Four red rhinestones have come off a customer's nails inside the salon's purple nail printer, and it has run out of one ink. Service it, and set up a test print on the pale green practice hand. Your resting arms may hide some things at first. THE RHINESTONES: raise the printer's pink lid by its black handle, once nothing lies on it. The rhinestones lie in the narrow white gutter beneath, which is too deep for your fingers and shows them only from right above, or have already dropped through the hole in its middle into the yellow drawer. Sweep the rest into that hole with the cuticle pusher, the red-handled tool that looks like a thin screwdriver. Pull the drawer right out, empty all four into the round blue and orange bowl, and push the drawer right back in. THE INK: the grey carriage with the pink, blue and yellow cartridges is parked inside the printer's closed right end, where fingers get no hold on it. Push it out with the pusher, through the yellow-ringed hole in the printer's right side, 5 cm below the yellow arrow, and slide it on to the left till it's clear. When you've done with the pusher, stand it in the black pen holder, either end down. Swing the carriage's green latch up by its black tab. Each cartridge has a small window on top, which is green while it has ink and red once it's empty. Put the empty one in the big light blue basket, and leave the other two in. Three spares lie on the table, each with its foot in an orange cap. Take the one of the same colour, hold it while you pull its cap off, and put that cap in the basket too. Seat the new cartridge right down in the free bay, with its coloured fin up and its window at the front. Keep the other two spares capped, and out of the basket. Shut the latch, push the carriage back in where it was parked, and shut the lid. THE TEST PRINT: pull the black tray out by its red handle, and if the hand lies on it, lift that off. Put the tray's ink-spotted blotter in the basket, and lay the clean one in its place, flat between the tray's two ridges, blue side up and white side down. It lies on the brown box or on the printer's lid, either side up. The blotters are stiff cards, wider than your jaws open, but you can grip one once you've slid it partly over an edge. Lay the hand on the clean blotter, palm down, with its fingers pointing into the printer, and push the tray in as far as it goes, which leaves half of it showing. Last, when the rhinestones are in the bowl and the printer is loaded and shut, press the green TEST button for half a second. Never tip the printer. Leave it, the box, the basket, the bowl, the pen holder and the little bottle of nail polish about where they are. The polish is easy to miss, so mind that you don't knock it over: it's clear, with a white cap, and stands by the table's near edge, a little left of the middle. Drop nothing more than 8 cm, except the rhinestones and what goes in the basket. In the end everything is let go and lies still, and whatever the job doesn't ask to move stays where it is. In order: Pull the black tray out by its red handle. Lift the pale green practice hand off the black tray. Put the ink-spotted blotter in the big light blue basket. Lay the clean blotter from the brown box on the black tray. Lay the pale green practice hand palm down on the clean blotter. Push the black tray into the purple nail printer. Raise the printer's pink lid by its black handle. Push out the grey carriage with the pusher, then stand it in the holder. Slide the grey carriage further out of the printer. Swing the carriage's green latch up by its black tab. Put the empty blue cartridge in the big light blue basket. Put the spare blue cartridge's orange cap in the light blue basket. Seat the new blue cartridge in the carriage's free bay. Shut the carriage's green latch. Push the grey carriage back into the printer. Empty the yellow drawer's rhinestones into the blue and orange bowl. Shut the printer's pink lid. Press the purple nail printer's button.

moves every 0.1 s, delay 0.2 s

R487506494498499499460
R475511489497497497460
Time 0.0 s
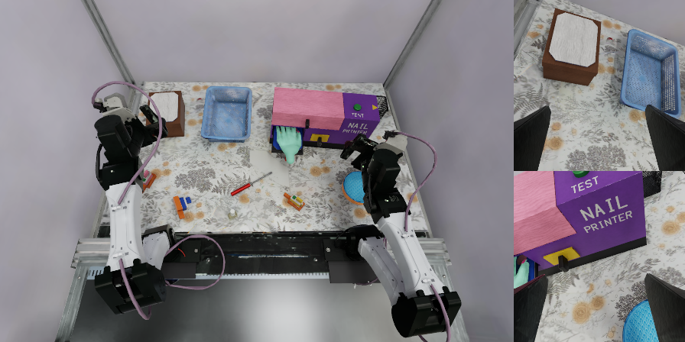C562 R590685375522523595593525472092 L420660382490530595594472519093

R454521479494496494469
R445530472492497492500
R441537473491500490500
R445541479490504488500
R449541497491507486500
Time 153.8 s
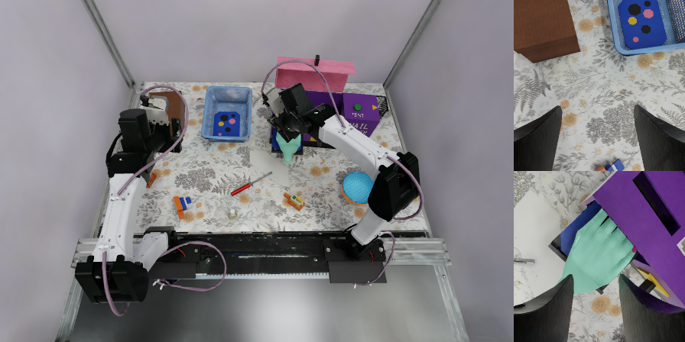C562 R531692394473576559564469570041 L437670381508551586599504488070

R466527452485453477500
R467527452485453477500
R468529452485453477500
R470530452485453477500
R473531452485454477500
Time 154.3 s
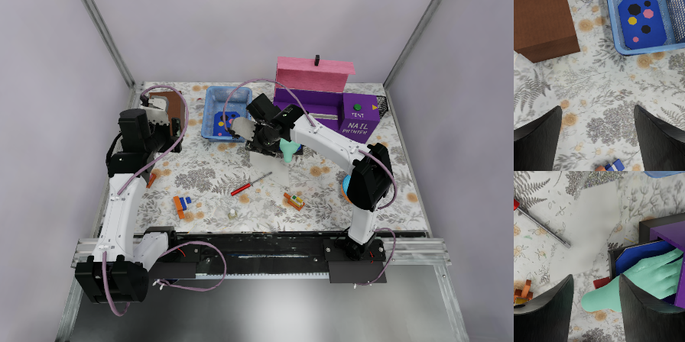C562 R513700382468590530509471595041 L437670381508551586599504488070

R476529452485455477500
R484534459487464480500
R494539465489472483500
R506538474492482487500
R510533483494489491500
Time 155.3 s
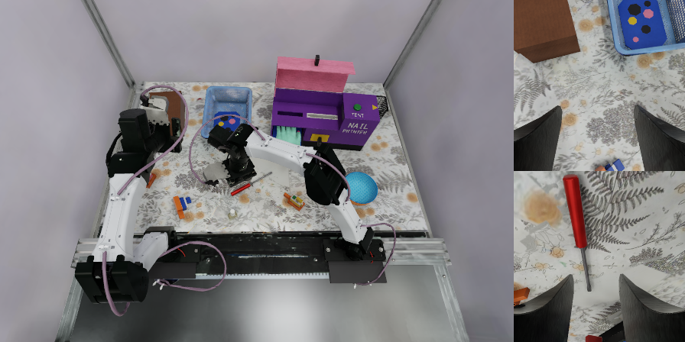C562 R496719367484599501448491585041 L437670381508551586599504488070

R509509488496497494500
R509509488496498494500
R509508488496498494500
R509507488496498495500
R509507488496498495500
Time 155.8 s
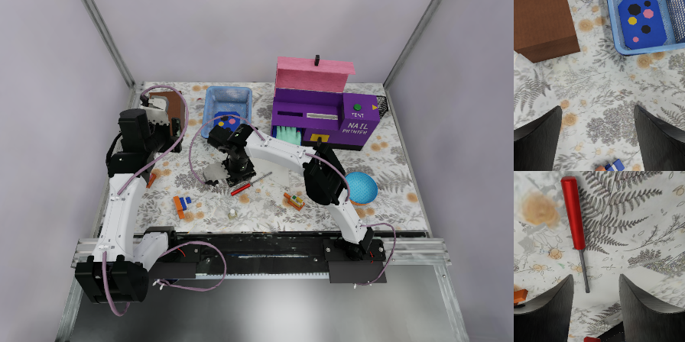C562 R495720367484599500447491584041 L437670381508551586599504488070

R509507488496498495500
R509507489497498495500
R510507489497498494500
R509507489497498495500
R508506490497498495500
R509506490497498495500
R508505490497498495500
R508505490497498495500
R508505490497498495500
R508505490497498495500
R508505490497498495500
R508505491497498495500
R507505493498499496500
R507504495498499497500
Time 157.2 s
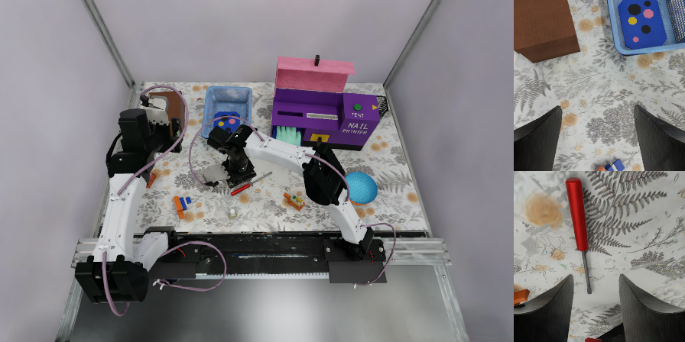C562 R496720366485599499446492584041 L437670381508551586599504488070

R505503497
R504501498
R503501499
R503501498
R503501498
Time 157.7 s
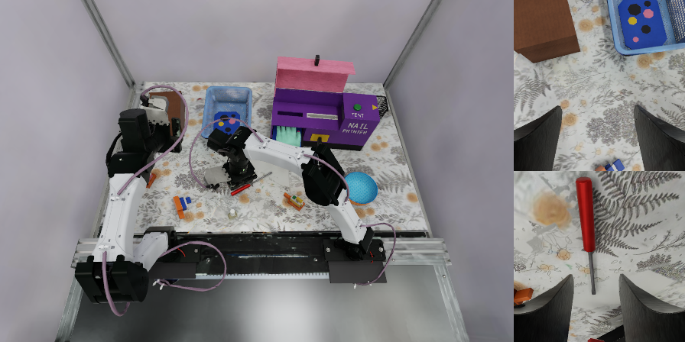C562 R497721365487599498445495583041 L437670381508551586599504488070

R503501498
R503501498
R503501498
R503500499
R502500499
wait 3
R500508498
R499516496
R498516496
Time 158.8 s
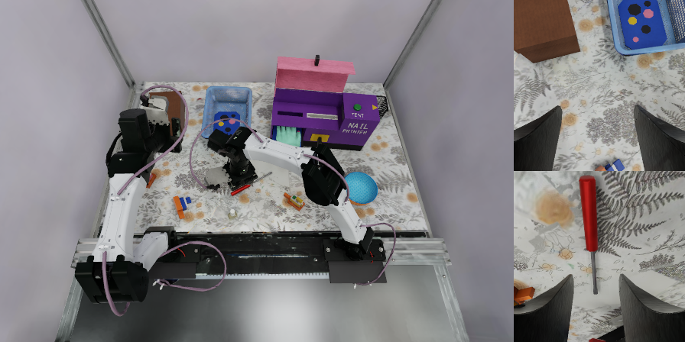C562 R498722365488599497445496583041 L437670381508551586599504488070

R493516498
R490514502502500504500
R491513503502500504500
R492512504502500503500
R491511504502500503500
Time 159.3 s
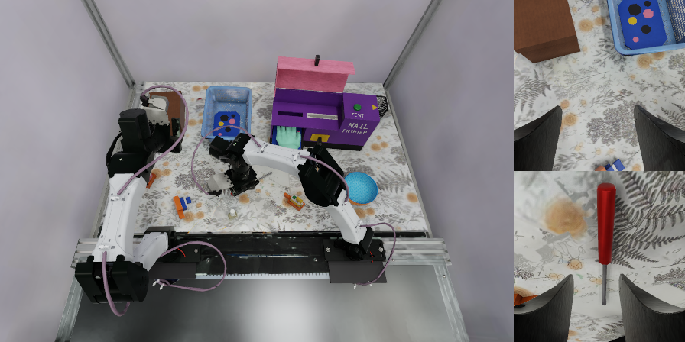C562 R499728362492600495444499583041 L437670381508551586599504488070

R491511504502500503500
R493511503502500503500
R493511503502501503500
R493511503502501503500
R492508504502501503500
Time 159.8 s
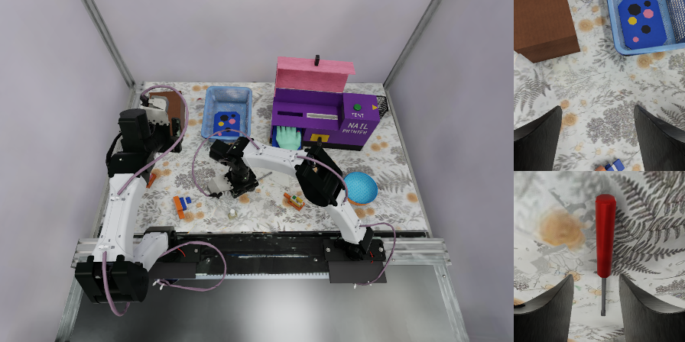C562 R499732362491600495444499583041 L437670381508551586599504488070

R492505504502501503500
R493503504
R494502503
R494502503
R495501503
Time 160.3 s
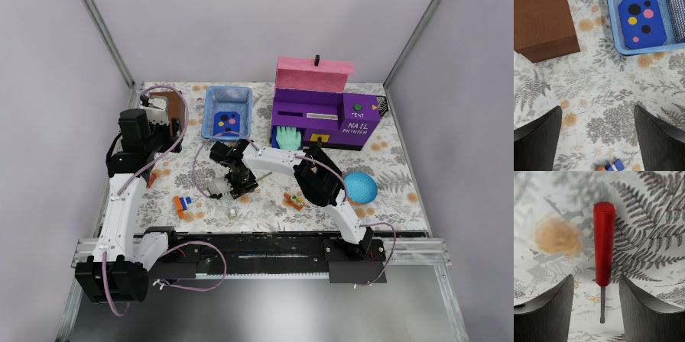C562 R499734362490599496444498583041 L437670381508551586599504488070

R494501503
R494501503
R494501503
R494501503
R494501503
R495501503
R497500502
R498500501
hold
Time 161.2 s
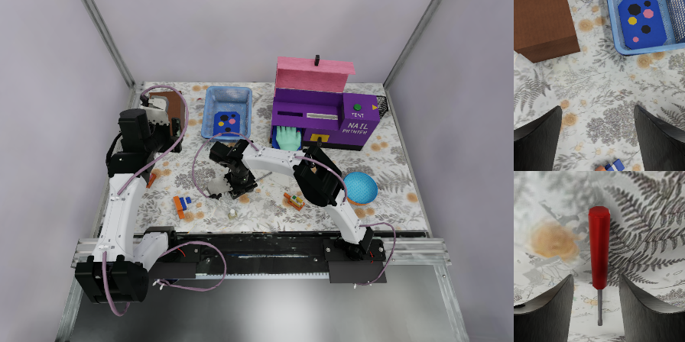C562 R497734362489599497444496582041 L437670381508551586599504488070

hold
hold
hold
R501499500500500499460 L500500500500500500523
R501499500500500499460 L500500500500500500523
R501499500500500499474 L500500500500500500516
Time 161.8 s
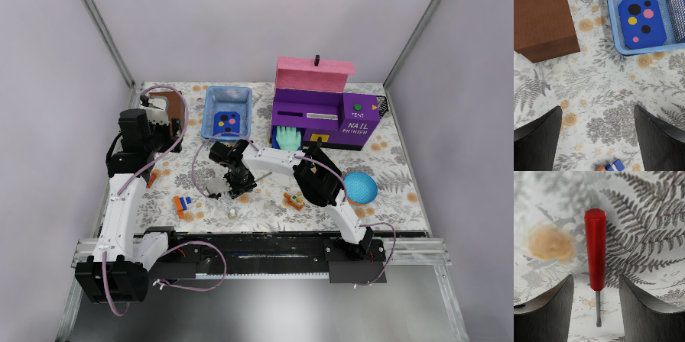C562 R497734363488599497444496583034 L437670381508551586599504488073

R501499500500500499488
R501499500500500499488
R501499500500500499488
hold
R500487501
R500474501
R500459501
R501449501501501501490
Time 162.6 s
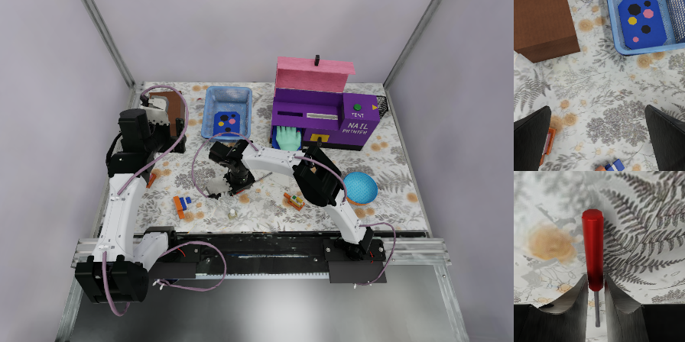C562 R497734363489599497444496583013 L437670381508551586599504488092

R506447498505510510490 L515502506500502498500
R512447495508518517490 L529504511500503495500
R516447494512526526490 L553507521500505491500
R507444500517532534490 L568509529501505488500
R499449508520535540490 L577512536501504485500
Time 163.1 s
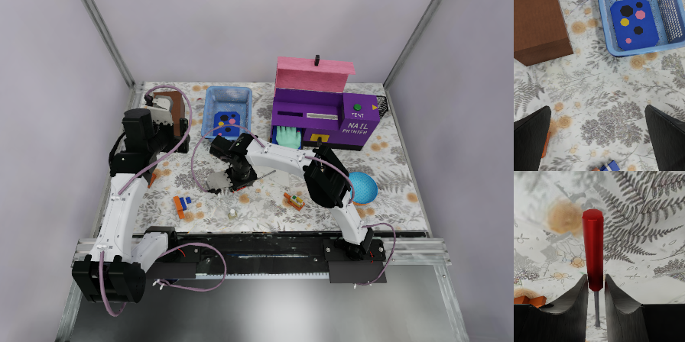C562 R500723360486599499451494587014 L442669381513550585599503484092

R495455512521537541490 L579510539502503484500
R495458515521538541490 L579506541504501482500
R495455516521538541490 L580498542506501481500
R498449520522538542490 L582490545507502480500
R503444523522539543490 L585484547508503479500
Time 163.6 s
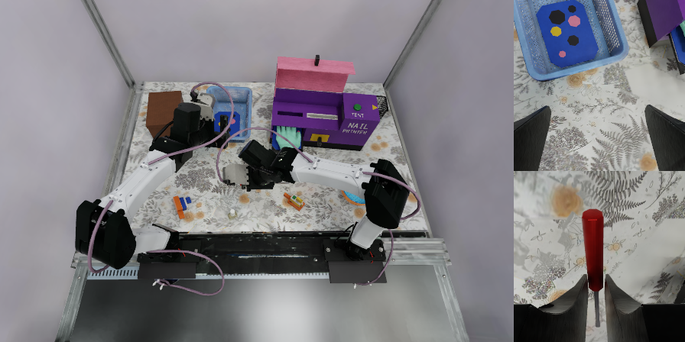C562 R508711356457587526494468595014 L474682393531554578595488471092

R510440527523540544490 L585482546509503478500
R515438529523540544490 L585484543508504479500
R522435533523541544490 L576485537507504481500
R527433535523541544490 L567484534506503482500
R535430539522541544490 L550482526506502485500
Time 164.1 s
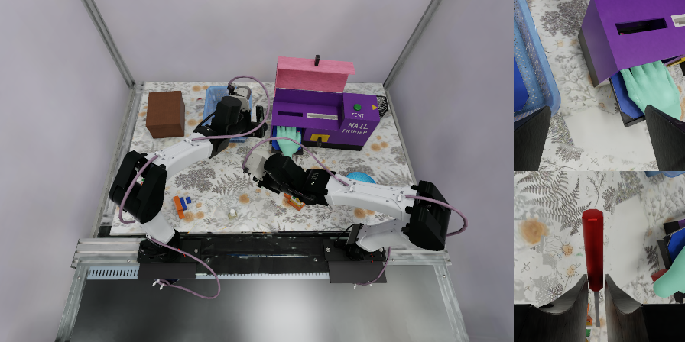C562 R514700358447558561545459579014 L505686407546545576589472463092

R542428540522541544490 L539482520505502487500
R549426542522541544490 L524482513504501491500
R556426543523542544490 L515483508504501493500
R561429545522542543490 L509485505503500495500
R565431546522541542490 L507487504503500496500
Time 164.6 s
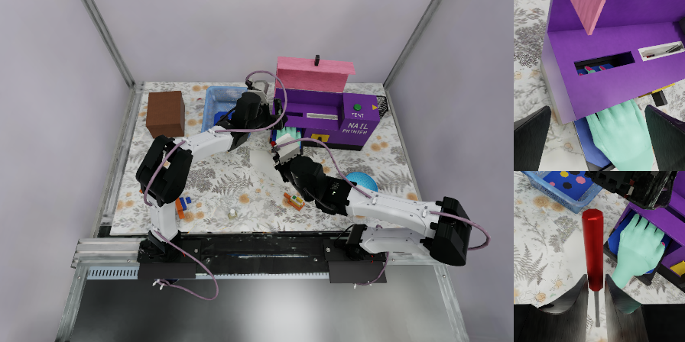C562 R526683369462524590586474543013 L520686415553538576584463460092

R567441555520535538490 L506489503503500496500
R568450563518530533490 L506489503503501496500
R559463568515521525490 L506489503503500497500
R546468568514512520490 L505491503502500497500
R527466563514503515490 L505491503502500497500
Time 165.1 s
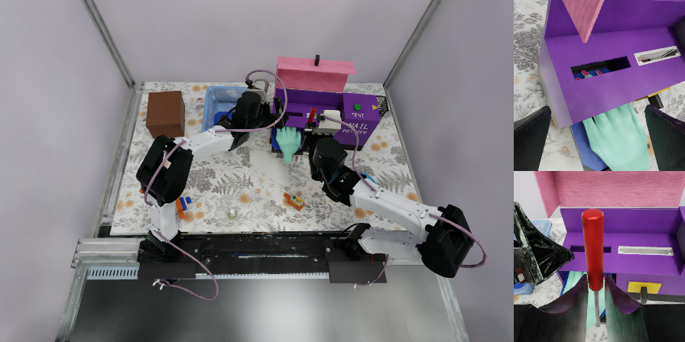C562 R550670390504501600600505496013 L521685416553536577583462460092

R517464560515498512490 L505491503502500497500
R510465556514496510490 L505491503502500497500
R509467554514496508490 L505491503502500497500
R508475541514497507490 L505491503502500498500
R507483529514497506490 L505491503502500498500
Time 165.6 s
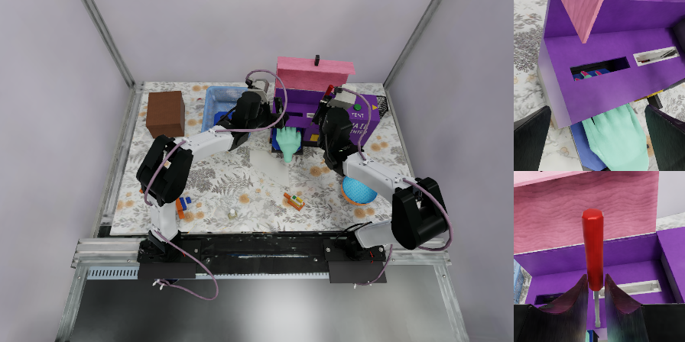C562 R561672414514501599598514486013 L521685416553536577583462460092

R505486516513498505490 L505491503502500498500
R505486510513499505490 L504491503502500498500
R506482505513500504490 L505491503502500498500
R507481502512501504490 L504492503
R508480500510501503490 L503494502
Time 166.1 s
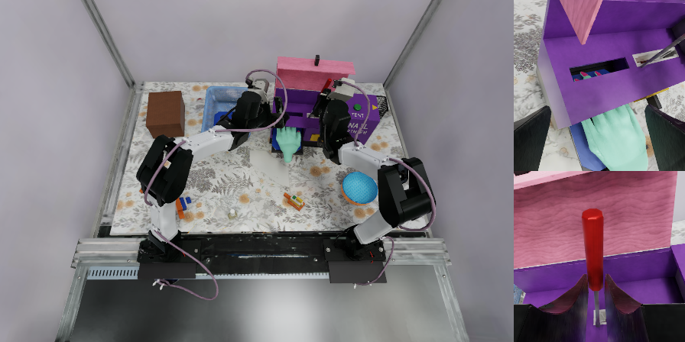C562 R562677424511500599598517489014 L521685416554535577583461460092

R508480500509501503490 L503495502
R508480499509501502490 L503496502
R508481499509501502490 L503495502
R508481499508501502490 L503495502
R508481499508502502490 L503495502
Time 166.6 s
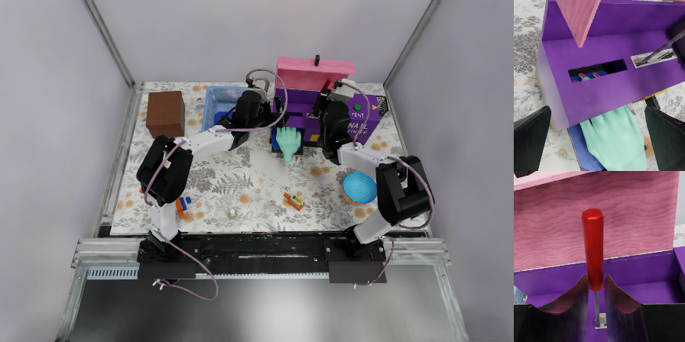C562 R561676425510497599598518490014 L521684416554535577583461460092

R508481499508502502490 L503495502
R508481499508502502490 L503495502
R508481499508502502490 L502496503
R508481499508502502490 L501497502
R508481499508502502490 L500499502
R508482499508502502490
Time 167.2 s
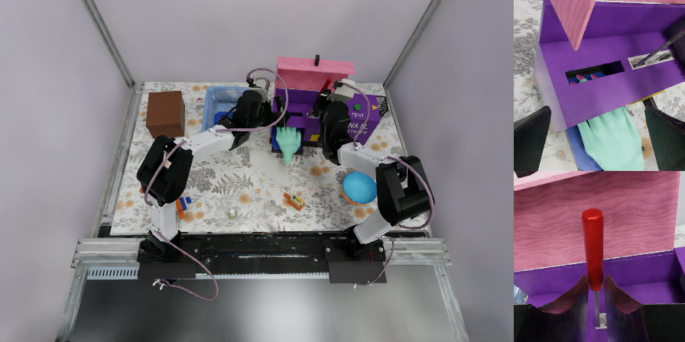C562 R561676425510497599598519491014 L522683416554534577583461459092

R506484499507501502490
R504486499505501502490
R502488499504500501490
R502489499503500501490
R502489499503500501490
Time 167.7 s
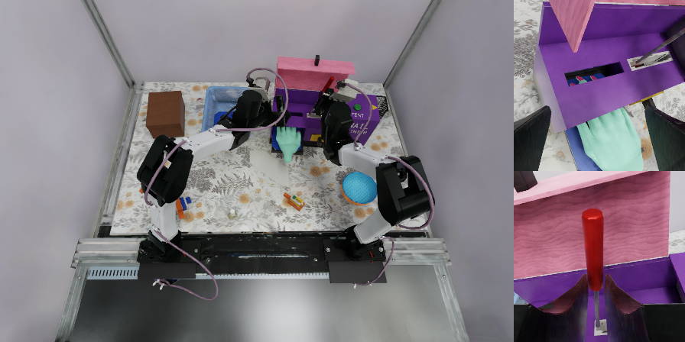C562 R563674425511494599597520490014 L522683416554534577582461459092

R501489498503500501490
R501489498503500501490
R501489498503500501490
R501489498503500501490
R500489498503500501490
R500489498503500501490
R500490499503500501490
R500492499
R500493499
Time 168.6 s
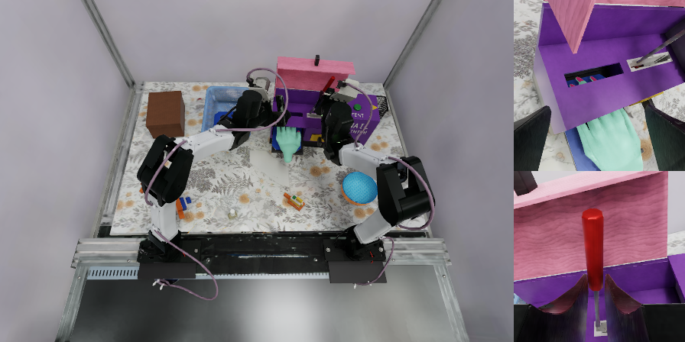C562 R563674425512493599597521490014 L522683416554533577582461459092

R500493499
R500493499
R500493499
R500494499
R500494499
R500494499
R500494499
R500494499
R500495499
R500496500
hold
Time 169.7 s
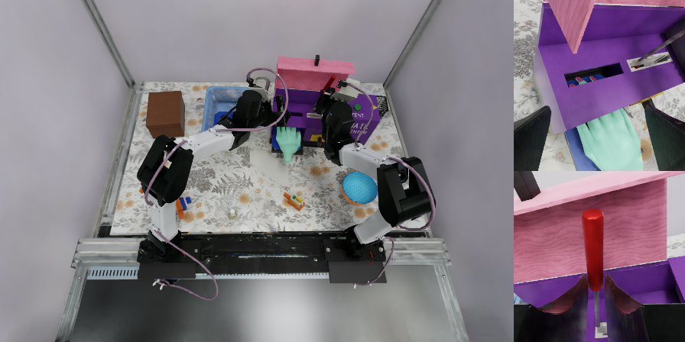C562 R563672425512492599597521490014 L522683416554533577582461459092

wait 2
R499512504497500499490
R498525507495500498490
R497528508494500499490
R496531508493500501490
R496529506494500503490
R496523505495500505490
